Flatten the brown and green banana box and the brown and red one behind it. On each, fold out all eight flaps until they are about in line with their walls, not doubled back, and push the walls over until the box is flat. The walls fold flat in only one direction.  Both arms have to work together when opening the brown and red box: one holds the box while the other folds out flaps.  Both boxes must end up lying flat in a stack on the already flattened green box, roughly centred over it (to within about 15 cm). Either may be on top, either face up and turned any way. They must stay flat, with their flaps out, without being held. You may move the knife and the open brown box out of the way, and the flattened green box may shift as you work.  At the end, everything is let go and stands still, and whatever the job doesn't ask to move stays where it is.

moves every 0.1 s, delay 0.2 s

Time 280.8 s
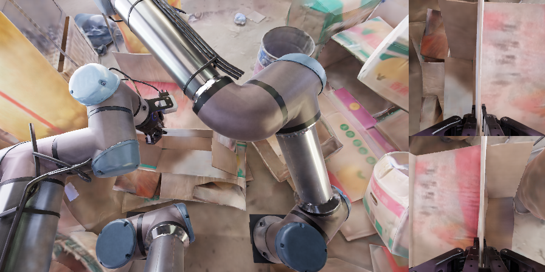C565 R458618387506598483503517598005 L456632317514597521507478597007

L500500499499500499494
L500500499499500500494
hold
hold
hold
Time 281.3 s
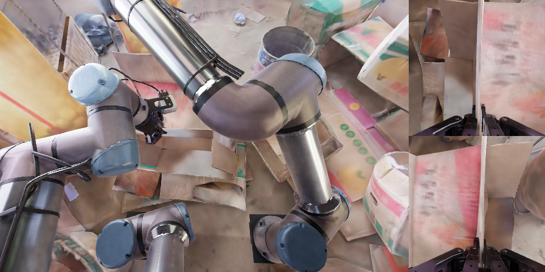C565 R458618387506598483503517598005 L456632317515597520507479597006

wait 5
R501500501499500499495 L500497501
R500500502498500500495 L500494501498500500494
R500499503495500500495 L500488502496500500494
R500499505494500500495 L500483503495500500494
R500497502493500500495 L500479500494500500495
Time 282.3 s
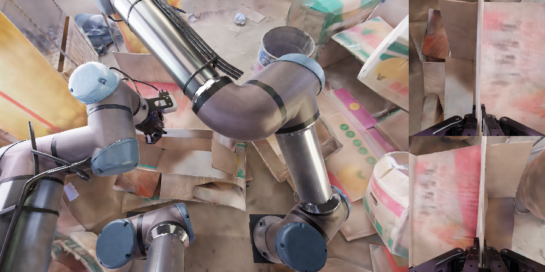C565 R458618388506598481503519598005 L456631317514597518507480598006

R500497499492500500495 L500478496493500500495
R499498490493500500495 L499481488494500500495
R499499483495500500495 L499484482495500500495
R499499474497500500495 L499489474497500500495
R498499467 L498493467
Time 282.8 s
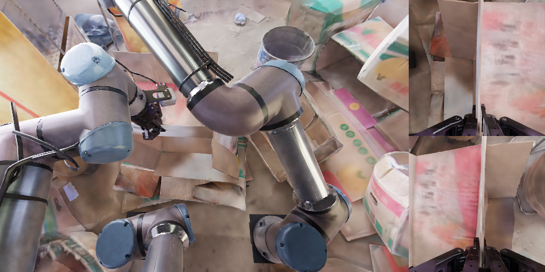C565 R458618386506596473504526596005 L456626315515598512507487599006

R498497462 L498495463
R498498459 L498498460
R499500458 L498501459
R499502458 L499503460
R499503462 L499504463
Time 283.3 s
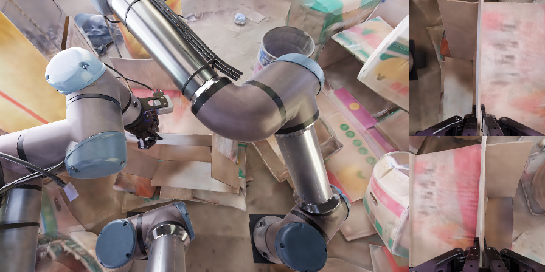C565 R457618377506596472504527596005 L455624305515598511507488599006

R499504465 L499505466
R499504472 L499505473
R499503478 L499504479
R499502485 L500503487
R499500491 L500502492
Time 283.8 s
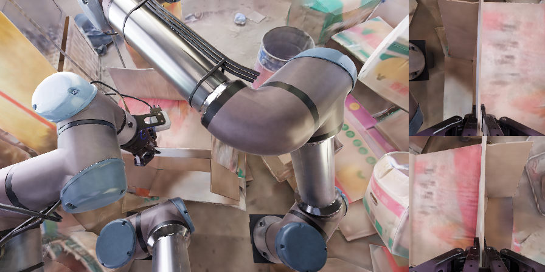C565 R456620366506596473504527596005 L454626294515598510507488599006

R500499495 L500501496
R500499497
R500498498
R499498499
R499498499
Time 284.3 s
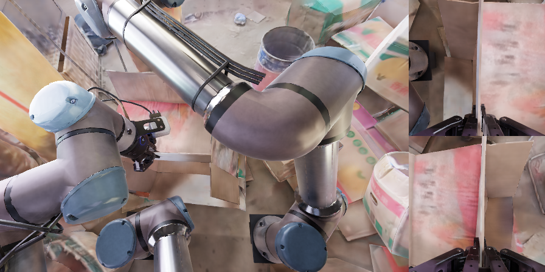C565 R456620364506596473504527596005 L454626293515598511507488599006

hold
hold
hold
hold
hold
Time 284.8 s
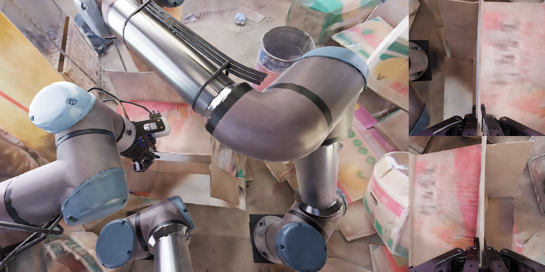C565 R456620364506596473503527596005 L454627293514598511507488599006

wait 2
R501503500 L500502500
R501505500 L500505500
R497512500 L497511500
R494518501 L494517500
R489523501 L488523500
R484528501 L484527500
R480529501 L479528500
R476529501 L476527501
R474529501 L474527501
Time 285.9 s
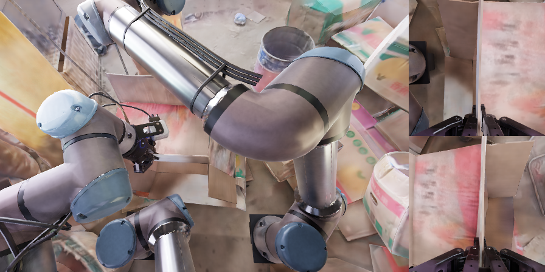C565 R453626364506596473503527596005 L450633293514598511507488599006

R472529501 L472527501
R471530501 L472529500
R471532501 L471530500
R471534501 L471533500
R471536501 L472535500
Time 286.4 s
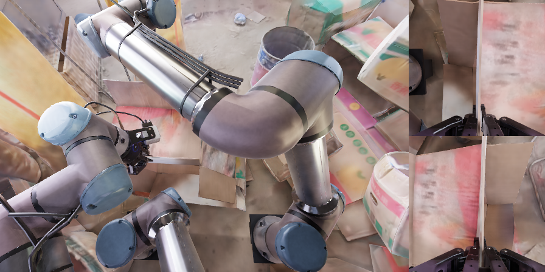C565 R444634365506596473503527596005 L442641294514598511507488599006

R472538501 L473537500
R474540501 L474538500
R475541501 L476539500
R477541501 L477540500
R479542501 L479540500
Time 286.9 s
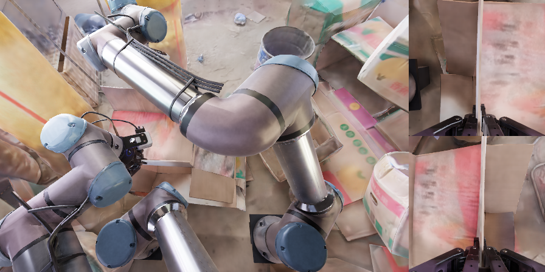C565 R437644365506596473503527596005 L434651294514598511507488599006

R481542501 L481540500
R484541501 L484539500
R486540501 L486538499
R489538500 L488536499
R490536500 L490534499
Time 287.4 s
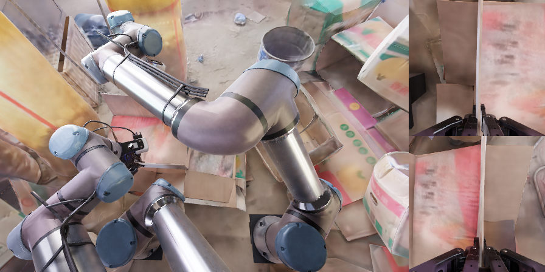C565 R430657366506596473503527596005 L428664295514598511507487599006

R493533500 L492531499
R494531500 L494528499
R497523500 L496521499
R498516500 L497514499
R500511500 L499508499
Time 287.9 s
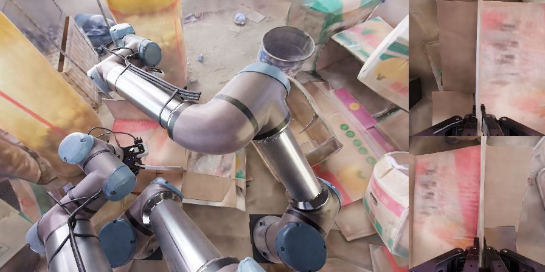C565 R428665366506596473503527596005 L426672295514598511507487599006

R500507500 L499504498
R501505500 L500503498
R501504500 L500502498
R501503500
R501502500
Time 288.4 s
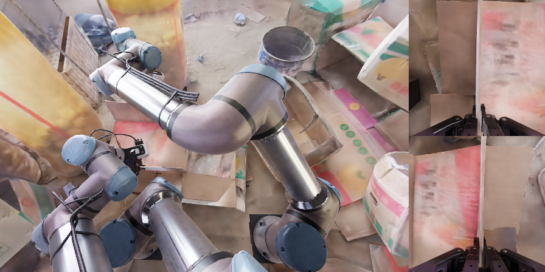C565 R428667366506596473503527596005 L425674295514598511507488599006

hold
hold
hold
hold
hold
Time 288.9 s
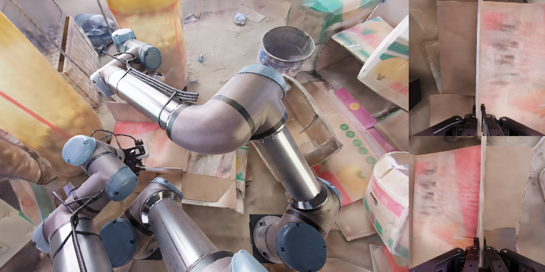C565 R428668366506596473503527596005 L425674295514598511507488599006

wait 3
R499504500 L500504501
R499509500 L499509501
R499514500 L499514501
R498518500 L499518501
R498521500 L499520500
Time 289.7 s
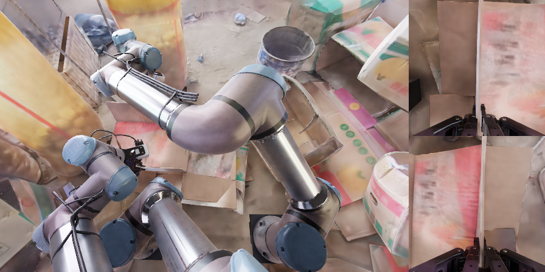C565 R428669366506596473503527596005 L425675295514598511507488599006

R498522500 L499521500
R498517499 L499516500
R499512499 L500511500
R499507499 L500507500
R500505499 L500504500
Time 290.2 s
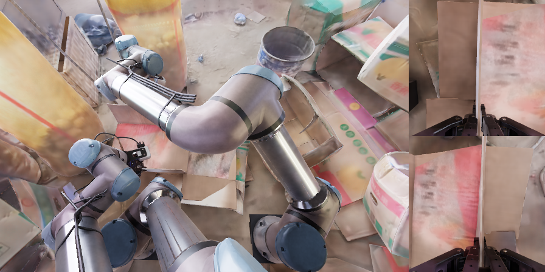C565 R427674366506596473503527596005 L425681295514598511507488599006

R500503499 L500502500
R500502499
hold
hold
hold
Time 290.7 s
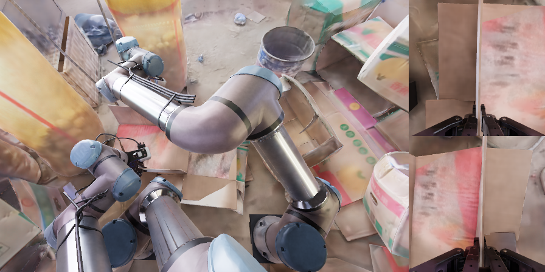C565 R427675366506596473503527596005 L425681295514598511507488599006

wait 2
R500503500 L501503500
R500507500 L501507500
R500510500 L501510500
R501512500 L501513500
R501510500 L501511500
R501507500 L501508499
R501505500 L502505499
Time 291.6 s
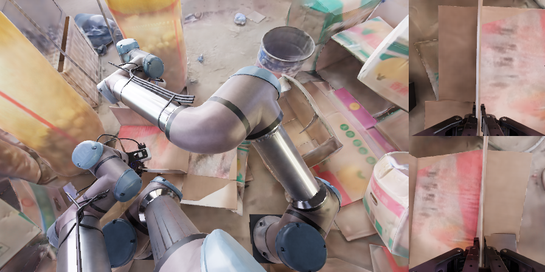C565 R427677366506596473503527596006 L424684295514598511507488599006

R502503500 L502503499
R501501500 L502502499
hold
hold
R501500503500500500540
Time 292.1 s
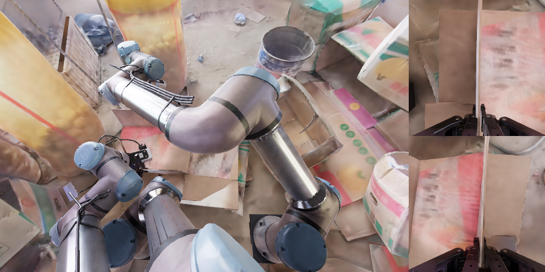C565 R427679366506596473503527596006 L425685295514598511507488599006

R501501505500500500540
R501502509501500500540
R501503514501500500540
R500504518502500501540
R499505520502500501527
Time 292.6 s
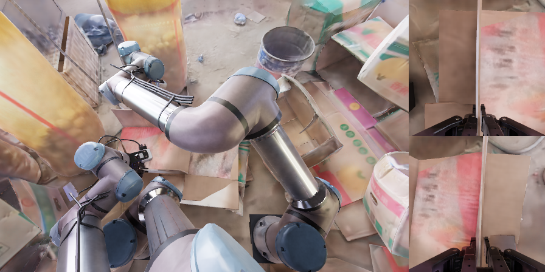C565 R427679367506596473504527596031 L425685295514598511507488599006

R499506526506500500513
R499507530510500500513
R500511537516500500507
R500514543521500500500
R501521544525500499500
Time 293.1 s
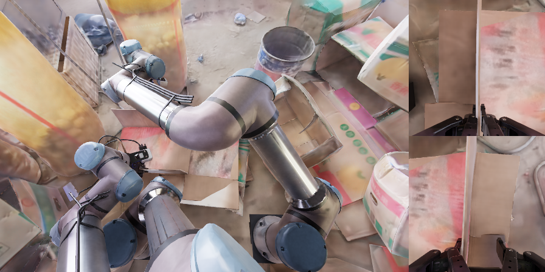C565 R428681374506597479503521598058 L425685295514598511507488599006

R500525543527500499500
R500528539525500500500
R500530534523500500500
R499534528520500500500
R499537523517500500500
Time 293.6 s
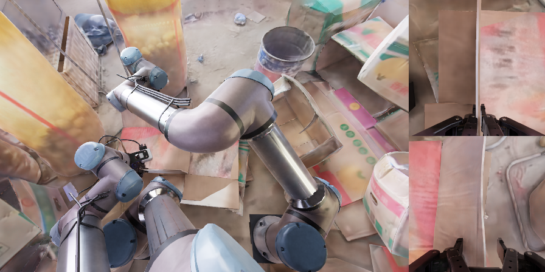C565 R429690387508600504503496600058 L425685295514598511507488599006

R500539517513500500500
R500538513509500500500
R499534509506500500500
R499531506503500500500
R499527503
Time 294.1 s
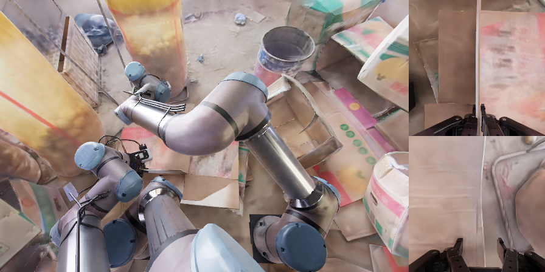C565 R429701393509598518503481598058 L425685295514598511507488599006

R499524501
R499519500
R499515500
R499509500
R499505500
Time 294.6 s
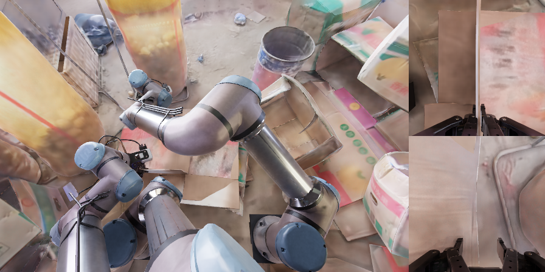C565 R429708394509598519503480598058 L425685295514598511507488599006

R499502500
hold
hold
hold
hold
